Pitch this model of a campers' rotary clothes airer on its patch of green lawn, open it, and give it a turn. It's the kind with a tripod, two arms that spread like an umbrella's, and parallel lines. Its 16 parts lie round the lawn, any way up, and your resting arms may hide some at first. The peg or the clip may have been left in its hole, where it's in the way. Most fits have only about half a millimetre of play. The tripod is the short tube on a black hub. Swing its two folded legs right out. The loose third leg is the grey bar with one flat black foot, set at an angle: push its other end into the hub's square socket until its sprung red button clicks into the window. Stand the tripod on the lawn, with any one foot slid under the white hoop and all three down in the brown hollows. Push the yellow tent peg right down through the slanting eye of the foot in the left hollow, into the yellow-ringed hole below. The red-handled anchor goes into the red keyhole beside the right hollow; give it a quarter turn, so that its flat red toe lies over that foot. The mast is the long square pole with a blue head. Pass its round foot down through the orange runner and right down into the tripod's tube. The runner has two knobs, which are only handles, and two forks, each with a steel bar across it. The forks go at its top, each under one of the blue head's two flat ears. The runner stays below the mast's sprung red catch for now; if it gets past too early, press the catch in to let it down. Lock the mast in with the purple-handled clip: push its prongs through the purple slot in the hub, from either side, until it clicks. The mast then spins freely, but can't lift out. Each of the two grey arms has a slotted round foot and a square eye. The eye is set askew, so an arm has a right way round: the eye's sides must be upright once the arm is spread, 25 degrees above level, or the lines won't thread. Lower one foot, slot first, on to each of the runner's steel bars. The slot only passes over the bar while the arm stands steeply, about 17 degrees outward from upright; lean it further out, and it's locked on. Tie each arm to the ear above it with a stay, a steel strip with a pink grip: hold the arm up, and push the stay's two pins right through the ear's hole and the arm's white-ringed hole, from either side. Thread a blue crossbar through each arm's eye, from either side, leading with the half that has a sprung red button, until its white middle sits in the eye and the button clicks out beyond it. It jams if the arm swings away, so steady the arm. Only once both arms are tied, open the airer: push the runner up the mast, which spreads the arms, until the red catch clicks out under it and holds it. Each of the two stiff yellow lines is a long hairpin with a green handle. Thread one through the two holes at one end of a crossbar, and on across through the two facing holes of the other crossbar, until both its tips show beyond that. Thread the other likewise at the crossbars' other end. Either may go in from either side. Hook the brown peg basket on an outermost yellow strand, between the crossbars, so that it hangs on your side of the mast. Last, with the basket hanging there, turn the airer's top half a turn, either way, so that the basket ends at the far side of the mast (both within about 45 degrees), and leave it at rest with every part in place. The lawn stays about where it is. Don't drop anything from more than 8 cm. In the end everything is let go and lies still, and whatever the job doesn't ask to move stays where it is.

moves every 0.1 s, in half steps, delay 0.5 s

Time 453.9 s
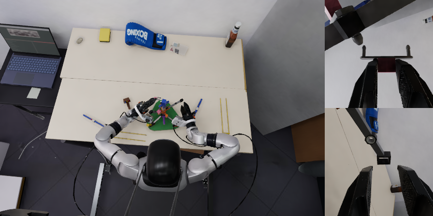C571 R531734332473512595530407521030e578705274 L498720335581461544511584553019e436715281

L496496504
L496496504
L496494504
L496496504
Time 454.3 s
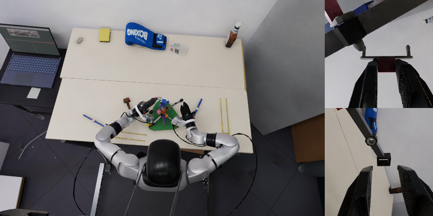C571 R531734332473512596529406520030e578705274 L498720335581461544511584553019e436715282

L496496504
L496496504
L496496504
L496494504
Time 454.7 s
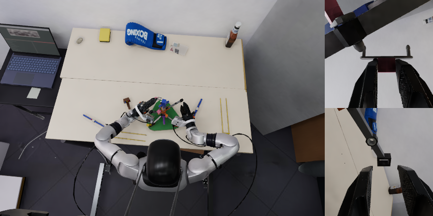C571 R531734332473511596529406519030e578705275 L498720335581461544511584553019e436716282

R497502512 L498496502
R495504522500502502500 L498496502
R494504526 L498496502
R495498524 L498498502
R497500520 L498498502
R497498520 L498496502
R495494520 L498496502
R495492520 L498498502
R495492516
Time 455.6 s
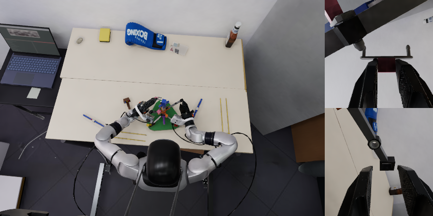C571 R530735336473511596529406519030e576706276 L498720335581461544511584553019e436716282

R497492510502500502470 L498496502
R496490506502500502470 L498496502
R494496502498498502482 L498496502
R494496502498498502482 L498496502
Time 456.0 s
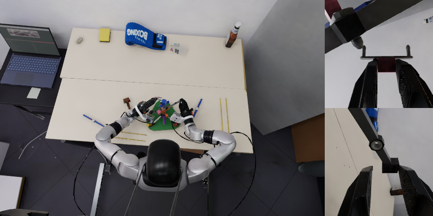C571 R529736339474512596529406520030e575707277 L498720335581461544511584554019e436716282

R494496500498498502482
R494496500
R494496500
R494496500
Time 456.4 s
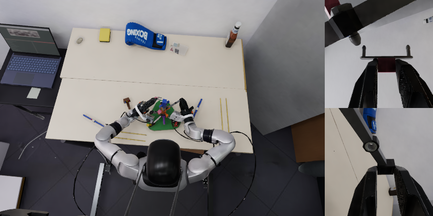C571 R530736340475511596529406518018e575707278 L498720335581461544511584554019e436715282

R494496500
R494496500
R496496500
R496496500
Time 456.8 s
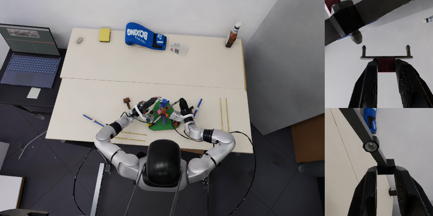C571 R530736340474511596529406519018e575707278 L498720335581461544511584554019e436715282

R496496500
R496496500
R496498500
R496498498
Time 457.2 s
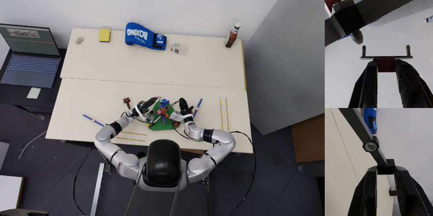C571 R530736340474512596529406519018e575707278 L498719335581461544511584553019e436715282

R496496500
R496498500
R498498500
R496498498
R490488507507488492490
R483480515513478481490
R475474520518468473490
R475474520522468471490
R473476516522466473490
R471476514524466474490
R469476510525466476490
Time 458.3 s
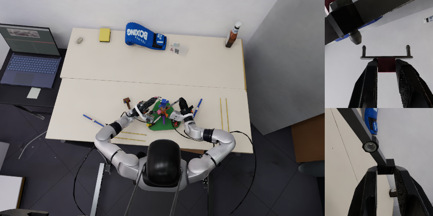C571 R528734341469511595524405519018e575706278 L498719335581461544511584554019e436715282

R468478508525468476490
R466478506527468476490
R466478502527466478490
R466480498529466480490
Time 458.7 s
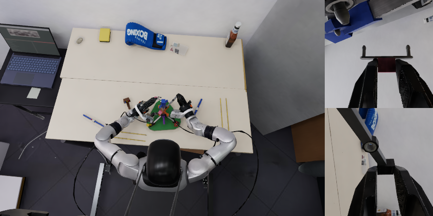C571 R524730345453505588506401509018e574702279 L498719335581461544511584554019e436715282

R466480494529466482490
R465482492531466484490
R465484488529466484490
R471486488529468486490
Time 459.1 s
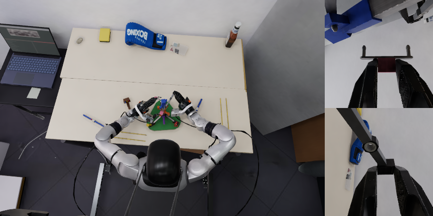C571 R518725346438500578493400494018e573701281 L498719335581461544511584554019e436715282

R475490486523472489490
R481494489519478491490
R487498491512486493490
R487500491510486495490
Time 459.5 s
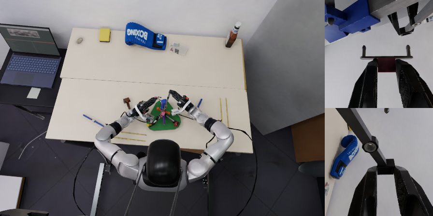C571 R513721346423493564487405473018e570700283 L498719335581461544511584554019e436715282

R485498489512484495490
R487498489514482493490
R485498487516482493490
R489502491510488495490
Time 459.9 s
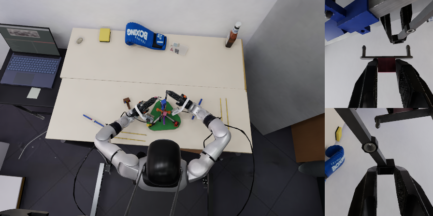C571 R509719344415490552486410460018e567700285 L498719335581461544511584554019e436715282

R496504494504494498490
R498504496
R498506496
R498506498
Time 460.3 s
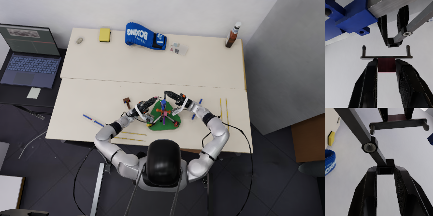C571 R507717342411488543488414451018e566700286 L498719335581461544511584554020e436715282

R498506498
R498506498
R498506496
R498506496
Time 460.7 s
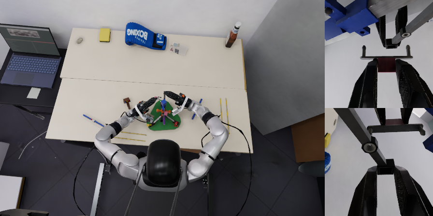C571 R507717342410487541489415449018e565700287 L498719335581461544511584554020e436715282

R498506498
R498506498
R498506498
R498506498
R498506498
R498504498 L504500496502496502490
L507500492504490502490
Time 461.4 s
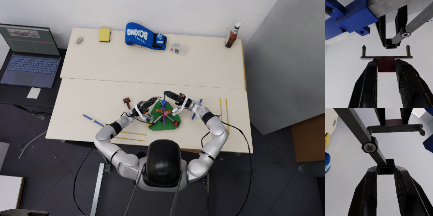C571 R507717342410487541489415448018e565700287 L498719335581461544511584554020e436715282

R500502498 L511500489506488502490
L513500489506488502490
L507498492504492502490
L506500494
L504502496
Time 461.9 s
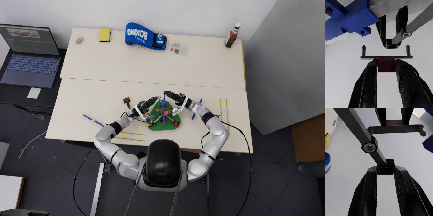C571 R507717342410487541489415448018e565700287 L498719335580461546509583554020e436716281

L502504498
L502504498
L502504496
L502504496
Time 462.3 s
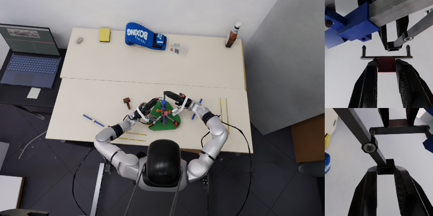C571 R506717342410487541489415449018e565700287 L499719334577460550506582557020e436717280

L502504496
L502504498
L502502498
L502502498
L502502498
hold
R500500500502500500490 L504502496
R500498498504500500490 L504502494500498502490
L504502494
L502500496
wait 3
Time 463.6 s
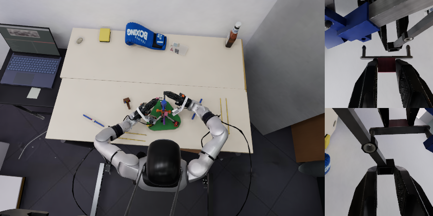C571 R506717342409487540489415448018e565700287 L500719333577461550505582557020e435717280

L504502500
L506504500
L510502499
L510502497
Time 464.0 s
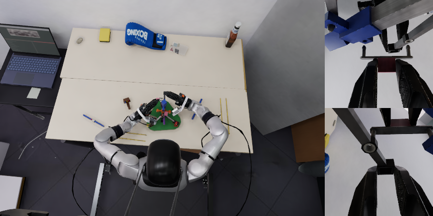C571 R506717341409487540489416447018e565700287 L500719333577461550505582557020e435717280

L510502497
L510502497
L514502497
L516502497
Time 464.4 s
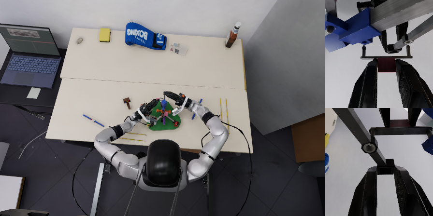C571 R506717341409487540489416447018e565700287 L500719333577461551504582557020e436717280

L518500497
L518500497
L518500497
L518500497
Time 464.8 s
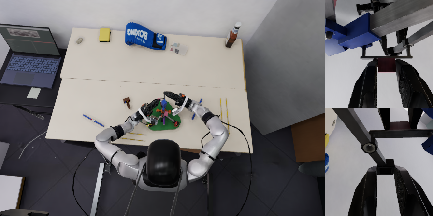C571 R506717341409487540489416447018e565700287 L502719333577461551504582557020e436718281

L512500499
L510500497
L508500498
L508500498
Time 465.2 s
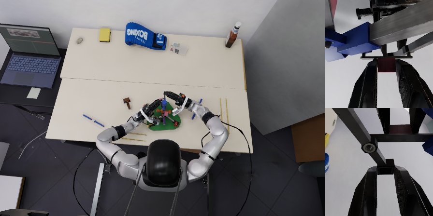C571 R506717342409487540489416447018e565700287 L504719333577461551504582557020e437718281

L508500498
L508500498
L508500498
L508500498
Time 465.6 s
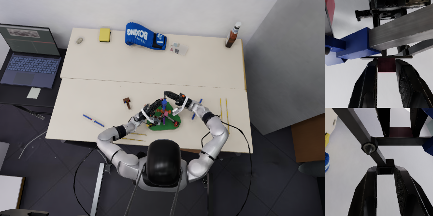C571 R507717342410487541488416447018e565700287 L505719333576461552504582557020e438719282

L508500498
L506500496
L504498498
L504500498
L504500498
L504498498
L504498498
L504498498
L504498498
L504500498
L504500498
L504498498
R500498498500500500515 L502500498500502500514
R500498498500500500515 L500502500500502500514
R508500496500500500512 L492504495500502500512
R526496502506506500500 L482510493
R530498502506506500500 L477512489
R530498502504506500500 L481512489
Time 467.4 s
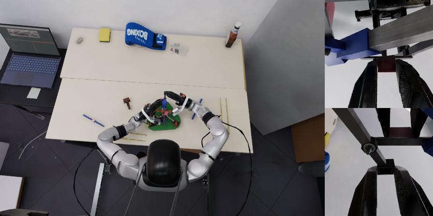C571 R507717342409487540489416448020e566700286 L505719333577461551503582557021e438719282

R528498504504506500500 L481510491
R530500502504506500500 L481510491
R530500504504506500500 L481510491
R526500504504506498500 L483510491
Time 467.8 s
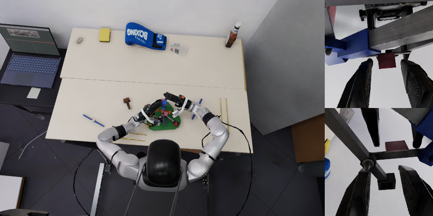C571 R507718339408488537491414449032e566700286 L504720331577461550505582557033e437719281

R520498507504506498500 L488508495
R516498507504508500500 L492506498
R515496509504508500500 L494506500
R515496511504508500500 L494506500
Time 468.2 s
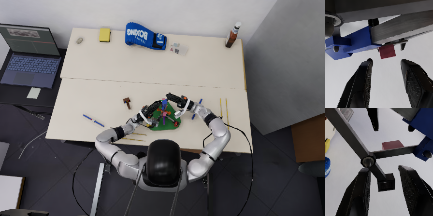C571 R510718338408487537491415449032e568700285 L502721330577461550505582557033e436718280

R513496511504508498500 L494506500
R515496511504508498500 L494506500
R513496511504508500500 L494506500
R515496513504508500500 L494506500
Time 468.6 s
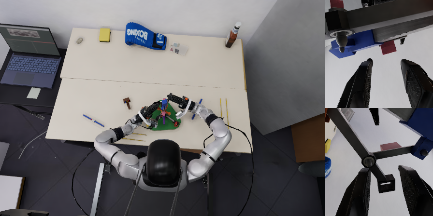C571 R510719337408487537491415449032e568700284 L501721329577461550505582557033e435718279

R515496513504508500500 L494504500
R513496511504506500500 L494502500
R513496511504506500500 L496500500
R513496511504506500500
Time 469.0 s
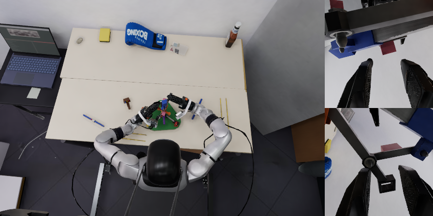C571 R510719337408488537491414449032e569700284 L501721329577461550505582557033e435718279

R515496511504508500500
R513496511504508498500
R513496511504508498500 L471508490497492488491
R515496513506508500500 L445514481492486474491
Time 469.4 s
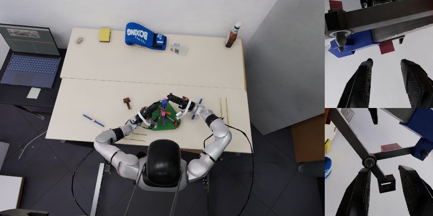C571 R510719337408488536491414449032e569700284 L501722329577461550505582557033e435719279

R515494513506508500500 L435510480492480462494
R515494511506508500500 L439498486494480460500
R515494511506508500500 L447496489493480458500
R515494511504508500500 L449498491491480458500
R515494513504508498500 L451498491491480458500
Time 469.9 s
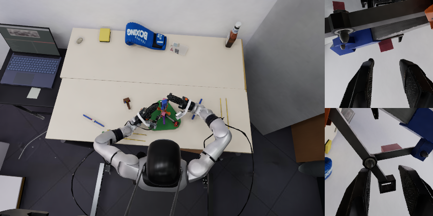C571 R510719337408488537491414450032e568700284 L497724327573458554507583555025e434720276

R515496513504508498500 L451498491492480460500
R515496513504508500500 L455498491491480458500
R515494513506508500500 L455500493491480458500
R515494513506508500500 L457502493491480458500
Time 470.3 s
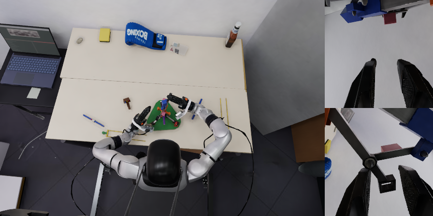C571 R510719337408488536491414449032e568700284 L487725325554446565521583552024e433725270

R515494513506508500500 L455502491492480460500
R515494513506508500500 L455504489489480459500e512532459
R515494513506508500500 L457506489489480459500e513534455
R513496509504506500500 L457504491491482458500
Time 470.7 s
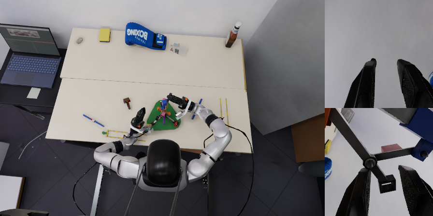C571 R510719337408488537491414449032e569700284 L478726323530440574534579551024e433729266

R508498505 L459502492494482460500
R506500504 L457510491491482458500
R504500504 L457514489491482458500e523528458
R504500504 L457516489491482458500e525528454
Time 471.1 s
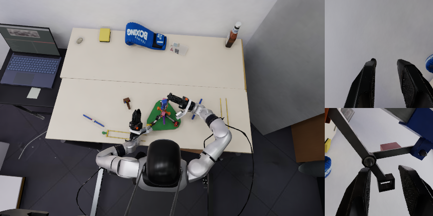C571 R511718337408487538491415448032e569700284 L470728321505441581545573551024e435734260

R504500504 L457514489493482458500
R504500502 L459512488496484460500
L459520488491484458500
L459524488491484458500e532520464
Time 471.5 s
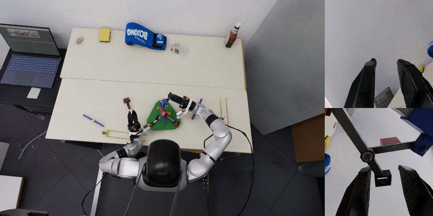C571 R511718338409487538490415447032e569700284 L462729320481447583555564554024e438739254

L459526488491482456500e538522462
L457526489491482458500
L459522488494484460500
L461530488491484458500
